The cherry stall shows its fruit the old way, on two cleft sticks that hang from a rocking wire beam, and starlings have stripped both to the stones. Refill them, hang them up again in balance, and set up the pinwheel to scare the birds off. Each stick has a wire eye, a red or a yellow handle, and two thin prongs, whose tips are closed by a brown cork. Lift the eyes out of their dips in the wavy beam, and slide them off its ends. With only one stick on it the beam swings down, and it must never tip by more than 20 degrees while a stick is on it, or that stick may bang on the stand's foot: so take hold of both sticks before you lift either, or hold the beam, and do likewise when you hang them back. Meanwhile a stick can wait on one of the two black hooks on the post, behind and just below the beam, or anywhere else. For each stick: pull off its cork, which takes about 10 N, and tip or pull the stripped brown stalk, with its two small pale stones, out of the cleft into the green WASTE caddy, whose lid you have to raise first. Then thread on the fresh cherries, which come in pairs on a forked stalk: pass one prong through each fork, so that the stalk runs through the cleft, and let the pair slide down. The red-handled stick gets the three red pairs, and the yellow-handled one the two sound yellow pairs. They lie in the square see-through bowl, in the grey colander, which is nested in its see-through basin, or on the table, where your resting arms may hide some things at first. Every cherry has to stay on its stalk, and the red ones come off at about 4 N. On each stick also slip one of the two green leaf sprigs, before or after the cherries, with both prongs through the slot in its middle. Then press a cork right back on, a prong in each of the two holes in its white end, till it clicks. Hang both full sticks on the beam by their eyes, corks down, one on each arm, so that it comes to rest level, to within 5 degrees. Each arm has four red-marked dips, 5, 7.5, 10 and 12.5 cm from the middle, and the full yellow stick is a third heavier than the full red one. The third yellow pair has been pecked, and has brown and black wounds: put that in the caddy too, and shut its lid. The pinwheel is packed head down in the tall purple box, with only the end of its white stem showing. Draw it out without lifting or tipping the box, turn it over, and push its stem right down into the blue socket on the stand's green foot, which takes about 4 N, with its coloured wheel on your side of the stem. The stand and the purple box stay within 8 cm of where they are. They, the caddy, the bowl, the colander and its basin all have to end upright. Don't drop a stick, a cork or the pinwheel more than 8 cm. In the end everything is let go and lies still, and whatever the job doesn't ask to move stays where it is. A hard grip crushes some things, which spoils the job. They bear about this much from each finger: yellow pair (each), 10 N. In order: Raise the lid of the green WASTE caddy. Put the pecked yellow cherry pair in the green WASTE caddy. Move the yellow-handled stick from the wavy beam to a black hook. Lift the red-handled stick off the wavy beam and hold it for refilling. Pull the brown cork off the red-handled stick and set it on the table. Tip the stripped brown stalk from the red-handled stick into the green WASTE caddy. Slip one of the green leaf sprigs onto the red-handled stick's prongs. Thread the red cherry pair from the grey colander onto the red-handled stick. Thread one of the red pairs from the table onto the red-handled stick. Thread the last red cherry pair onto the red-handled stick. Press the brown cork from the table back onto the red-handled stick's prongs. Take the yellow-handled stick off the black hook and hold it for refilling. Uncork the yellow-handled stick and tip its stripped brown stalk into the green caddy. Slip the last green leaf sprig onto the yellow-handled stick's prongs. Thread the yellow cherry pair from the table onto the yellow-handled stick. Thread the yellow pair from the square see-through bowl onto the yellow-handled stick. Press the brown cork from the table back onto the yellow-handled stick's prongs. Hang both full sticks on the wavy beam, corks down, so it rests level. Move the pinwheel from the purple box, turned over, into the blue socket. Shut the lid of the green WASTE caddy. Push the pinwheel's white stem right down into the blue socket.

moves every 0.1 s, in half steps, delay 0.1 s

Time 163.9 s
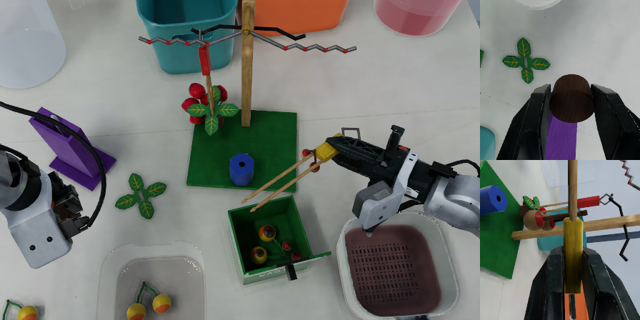C563 R532630323418519553494403524012e568611258 L438644299508599508410511459031e422594258

R526488506528502482490 L432558494487500515490
R520488506528500482490 L444566495489500513490
R517486508528500482490 L454574494493500511490
R513488507528498482490 L462574497495500510490
